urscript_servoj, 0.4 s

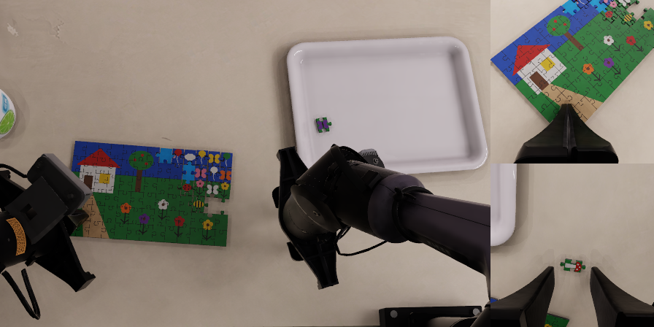R joints 50 99 -35 5 33 116, 148 -134 28, 1 1 -100, -95 -30 -1, 38. L joints -50 84 -8 1 -14 -1, 150 136 15, 33 -41 -85, -74 -67 3, 0. Camera -6 4 836, 28 -9 -96, 2 -100 9
servoj([0.8673, 1.7210, -0.6109, 0.0804, 0.5821, 2.0326]) # right
rq_move(158) # right
servoj([-0.8721, 1.4691, -0.1320, 0.0180, -0.2364, -0.0165]) # left
rq_move(255) # left

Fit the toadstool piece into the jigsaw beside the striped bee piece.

servoj([0.8755, 1.7504, -0.6001, 0.0798, 0.5417, 2.0295]) # right
rq_move(159) # right
servoj([-0.8765, 1.4724, -0.1273, 0.0014, -0.2184, -0.0039]) # left
